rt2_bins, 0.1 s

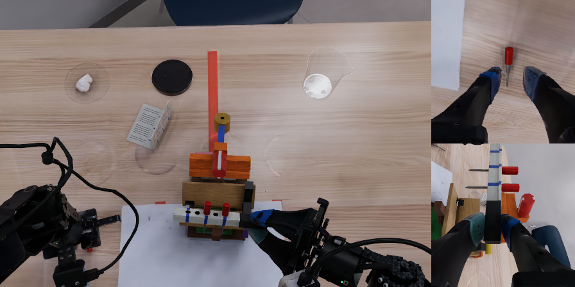R 227 -54 185, 48 85 -21, 59 -13 80, 15. L 227 229 35, -7 -1 -100, -23 97 1, 22. Camera 125 2 814, 33 -1 -94, -3 -100 0

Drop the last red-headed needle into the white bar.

0 128 128 128 128 128 128 255 128 128 125 128 128 128 194
